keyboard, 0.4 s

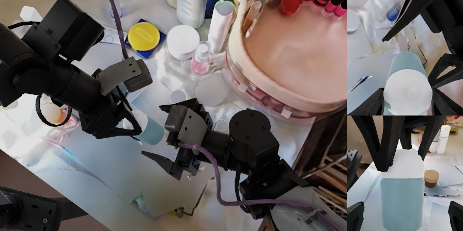R -29 550 114, -90 29 32, 34 2 94, 86. L -76 519 128, 61 76 -24, 35 -53 -77, 45. Camera 704, 0 97 26, 100 0 0

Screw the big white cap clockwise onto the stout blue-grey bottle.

L> r1 x45
